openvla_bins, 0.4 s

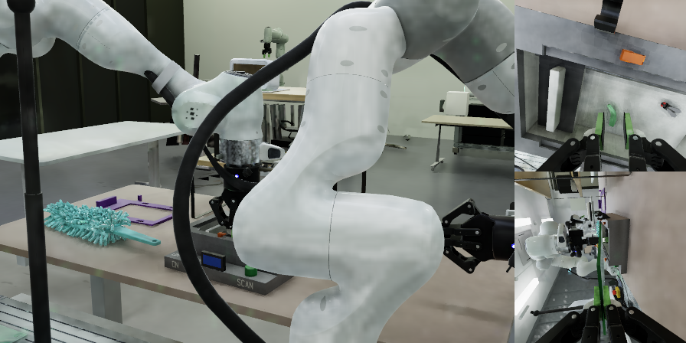R 300 110 1017, -88 -1 48, 9 98 18, 5. L -32 145 1199, -1 98 22, 97 6 -25, 28. Camera 458, 0 -98 -22

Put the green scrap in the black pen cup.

128 128 128 128 128 128 0 128 135 130 128 128 128 84
